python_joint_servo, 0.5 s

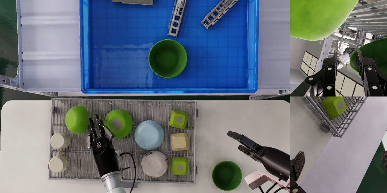R joints 74 -43 -60 77 -79 -48 -42, 477 -91 227, 34 62 -71, 49 52 70, 97. L joints -34 75 28 -38 -78 34 -75, 530 415 78, 86 34 -39, -47 84 -29, 25. Camera 542 163 1366, 6 4 -100, 3 -100 -4
right.servo_j([1.285, -0.742, -1.040, 1.345, -1.380, -0.833, -0.734])
right.gripper.move(0.097)
left.servo_j([-0.590, 1.309, 0.488, -0.670, -1.359, 0.601, -1.301])
left.gripper.move(0.025)

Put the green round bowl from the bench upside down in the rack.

right.gripper.move(0.098)
left.servo_j([-0.325, 1.254, 0.483, -1.099, -1.542, 0.659, -1.026])
left.gripper.move(0.026)
